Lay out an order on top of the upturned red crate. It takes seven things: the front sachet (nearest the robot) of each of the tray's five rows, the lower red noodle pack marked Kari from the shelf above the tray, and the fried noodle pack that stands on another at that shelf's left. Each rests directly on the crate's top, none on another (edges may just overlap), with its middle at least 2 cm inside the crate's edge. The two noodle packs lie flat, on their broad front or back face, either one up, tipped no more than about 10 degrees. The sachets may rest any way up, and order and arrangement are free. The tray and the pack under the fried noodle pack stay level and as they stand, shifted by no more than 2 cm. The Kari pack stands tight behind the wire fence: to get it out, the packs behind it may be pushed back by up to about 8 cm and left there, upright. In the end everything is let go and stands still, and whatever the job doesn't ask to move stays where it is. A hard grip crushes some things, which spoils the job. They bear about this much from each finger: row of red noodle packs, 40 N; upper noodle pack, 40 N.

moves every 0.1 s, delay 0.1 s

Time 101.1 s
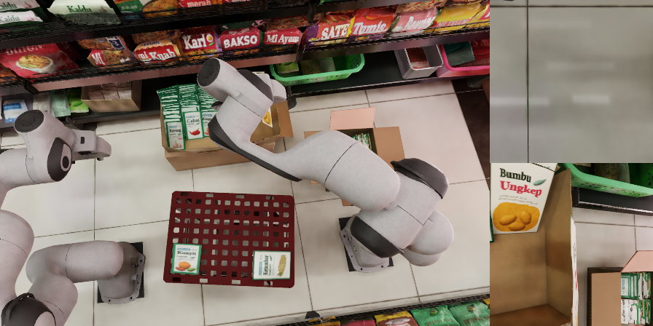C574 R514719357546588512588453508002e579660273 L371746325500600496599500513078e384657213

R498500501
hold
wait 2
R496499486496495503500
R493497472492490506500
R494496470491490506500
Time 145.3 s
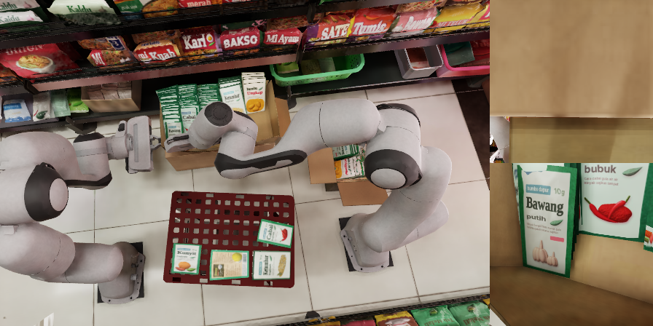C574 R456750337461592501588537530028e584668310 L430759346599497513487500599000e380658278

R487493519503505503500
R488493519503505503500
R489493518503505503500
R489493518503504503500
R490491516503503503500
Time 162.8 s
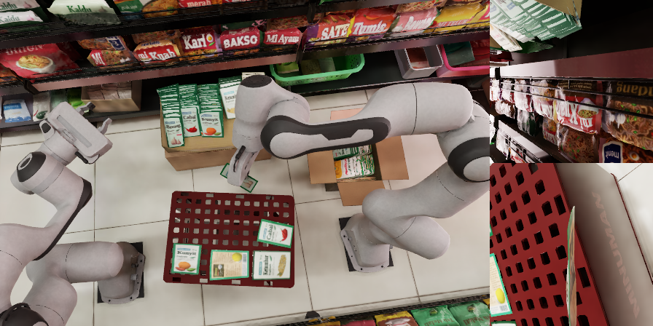C574 R502717303493583445532555577002e624662312 L395708352564498577423502564060e382659208

R545501480498480499500 L492467519500482504505
R546502480498480499500 L496468526499482504507
R547502480498480499500 L498468531499481503507e517493517
R545503481498481499500 L499471533499481504505e518490522
R540510483498483500500 L501474537499482505507
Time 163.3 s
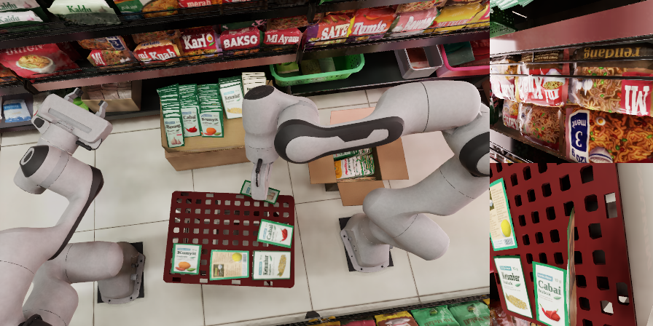C574 R515716294509580441519557580002e630664315 L394697357547498588412503547071e386661205

R534515486498485501500 L500479540499483505507
R528519489499487501500 L499483540499484505500
R524519492499489501500 L498487538498486506500
R518519496500492502500 L496493529498490506500
R512518499501495502500 L495497521498494505500
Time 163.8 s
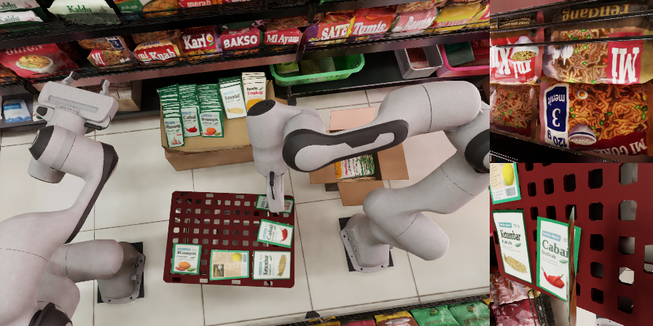C574 R526720287522577440508560580002e633667318 L397686367528498596404504528077e392658212

R509517501501496503500 L494501514499496505500
R506517503501497504500 L494502509499497505500e513499510
R504517504501498504500 L495502507499497505500e515500508
R503517504501499504500 L495502507500497505500
R502516504501499504500 L496501506500498504500
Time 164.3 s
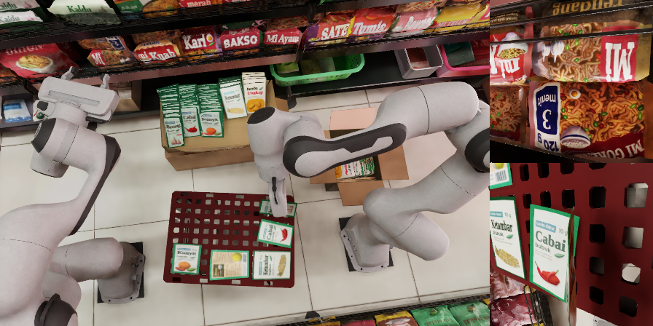C574 R528724285524576440506560580002e634667319 L396686370525499597403502525077e395657216

R502515504501498504500 L498500504
R502513505502498504500 L499500503
R502510506502498504500 L500500502
R501508506502498504500
R501507506501498504500
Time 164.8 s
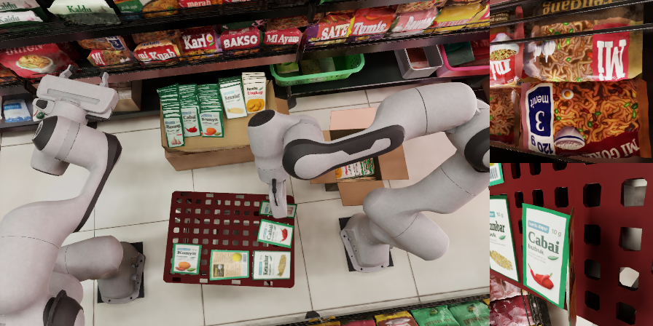C574 R528727284524577440506560580002e634668319 L395686371523500597403500523077e397657217

R501507506501498504500
R501507506501498504500
R501506504501499504500
R502503502
R502501501
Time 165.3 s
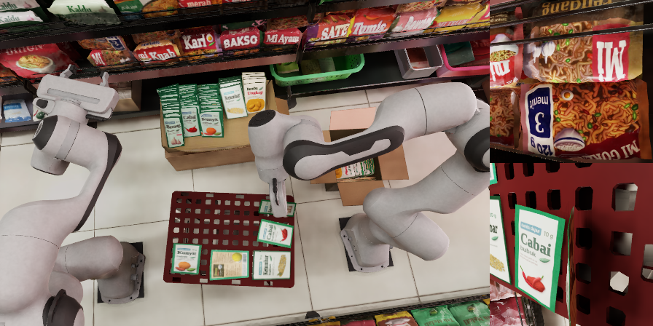C574 R528728286523578442504559581002e634668319 L395686372523500597403500523077e397657217

R502499500
hold
hold
hold
hold
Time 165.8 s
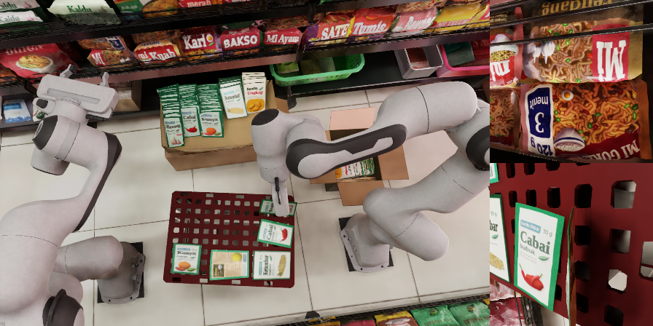C574 R529728286522578441502560580002e636669320 L395686372523500597403499523077e397657217

hold
R500501500501501499514
R500501501501501499511
R499501501500501499507
hold
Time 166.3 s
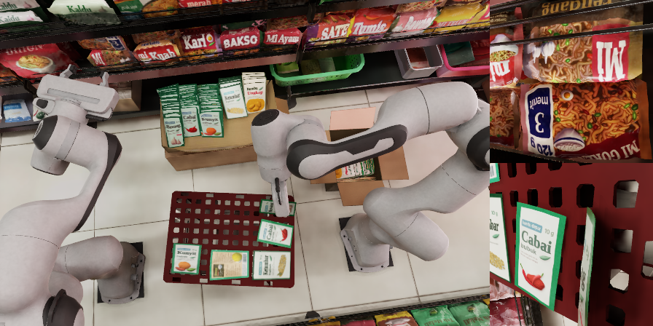C574 R529728286522578441502560580014e636669320 L395686372523500597403499523077e397657217

hold
hold
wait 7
R499499510500500499506
R500499520500500500506
R500489529500499500507
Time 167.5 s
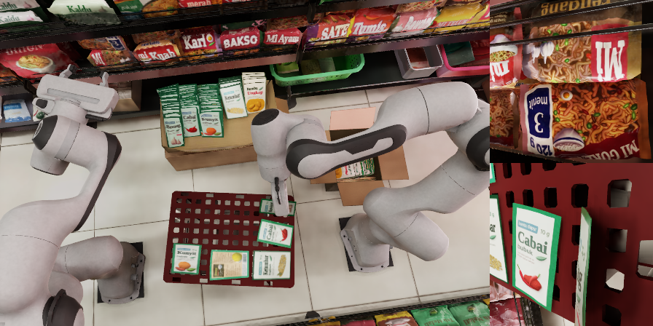C574 R529729287522578441504560580015e636669320 L395686372523500597403499523077e397657217

R502478536
R499465540506494502500
R495457542511491504500
R490463541517488506500
R486472538521485507500
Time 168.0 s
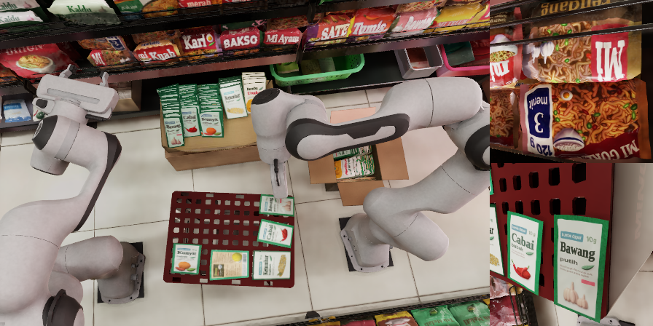C574 R527721299520581445503556583019e635669320 L395686372523500597403499523077e397657217

R483482535523484506500
R481487533524483505500
R481489534524483505500
R482488535524483505500
R482487536524484506500
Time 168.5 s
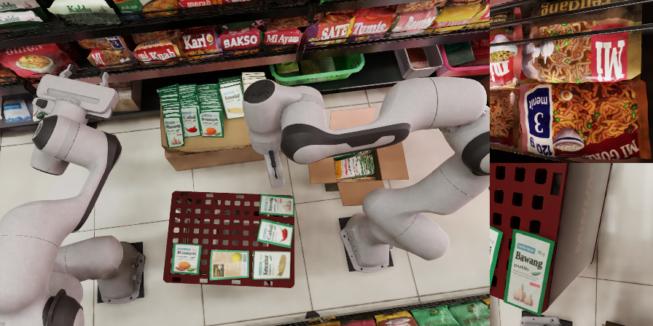C574 R520715311518594472485530594019e630665316 L395686372523500597403499523077e397657217

R481487536523484506500
R480488536523485507500
R480488536523485506500
R480488536523485505500
R480488535523484504500
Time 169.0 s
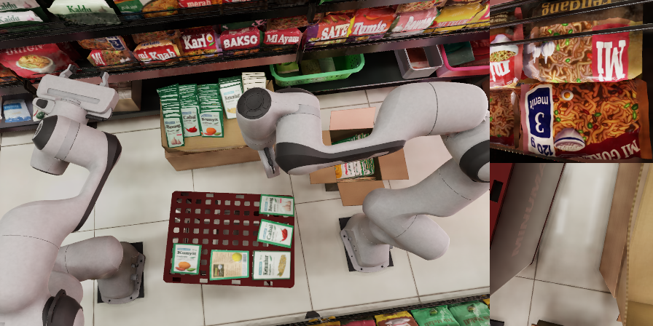C574 R513713324511599504469500595019e627662312 L395686372523500597403499523077e397657217

R479488535523484503500
R479488534523484501500
R479488533523484499500
R479489533523484497500
R478490533523484494500
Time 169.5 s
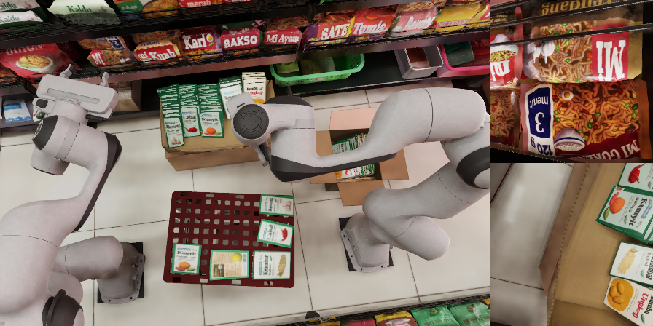C574 R506709335503594533453472584019e623659308 L395686372523500597403499523077e397657217

R477491533523484492500
R477491532523485491496
R476490531523486490500
R477489530523486488500
R477489529523486487500
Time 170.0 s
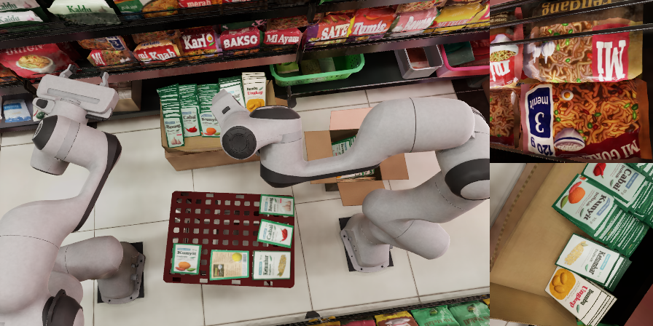C574 R498708346501582558437456564012e616656302 L395686372523500597403499523077e397657217

R478489527523487486500
R478489526523488485500
R479489525523489484500
R479488524523489483500
R479487523523489483496
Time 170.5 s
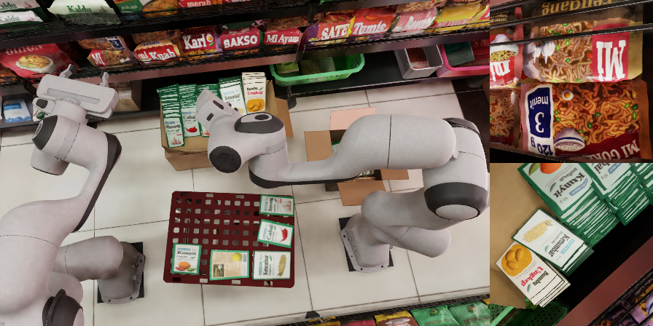C574 R490708354501565576421454540014e605654291 L395686372523500597403499523077e397657217

R480485522524490482500
R481485520524491482500
R481487519524493481500
R481491519523493481500
R481494520522493481500
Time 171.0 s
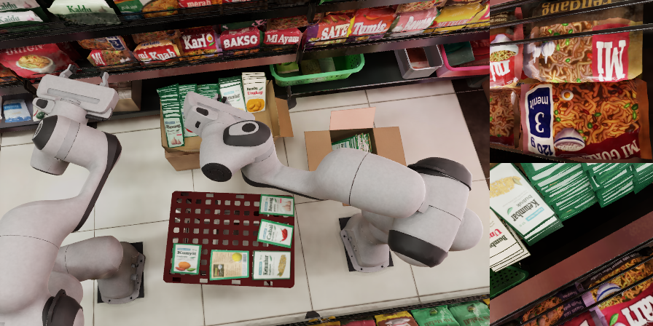C574 R483705360498545589410461518008e591655271 L395686372523500597403499523077e397657217

R480494521522492481500
R480492522522491481500
R480491521520491482500
R481491519518492484500
R483491515515494486500
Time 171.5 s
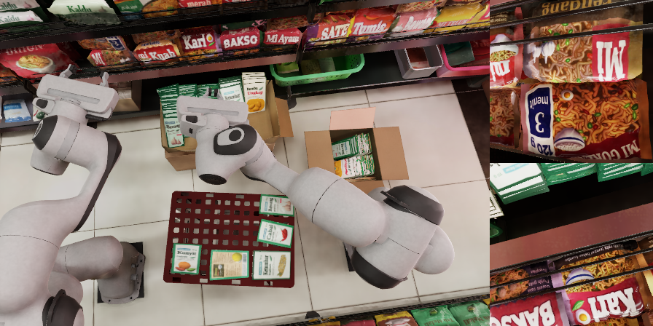C574 R476705367495520598402480499008e576663258 L395686372523500597403499523077e397657217

R487491511511496490500
R488491509510496492495
R489491508509496493495
R489491509509496493500
R489491510509496493500
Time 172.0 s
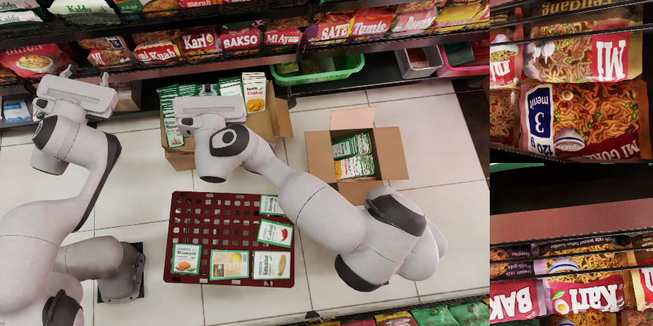C574 R473705370491508599401492491000e569668256 L395686372523500597403499523077e397657217

R488491510510495493500
R490492508508497495500
R493492506506498497500
R495492504504499499500
R495492503503499500500
